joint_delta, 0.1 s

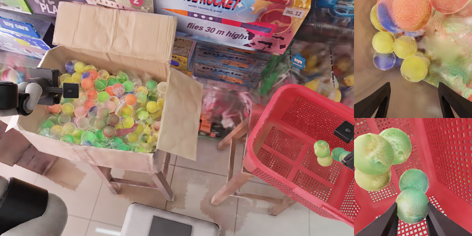R joints -46 81 -59 -93 24 24 -40, 412 -464 844, 25 4 -97, 78 -60 18, 32. L joints 26 139 3 -122 37 2 5, 442 431 851, 62 5 -78, -78 -10 -62, 57. Camera 115 -45 1558, 39 11 -91, 24 -97 -1

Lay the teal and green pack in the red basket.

R591454498577484428567468 L500500500500500500500501
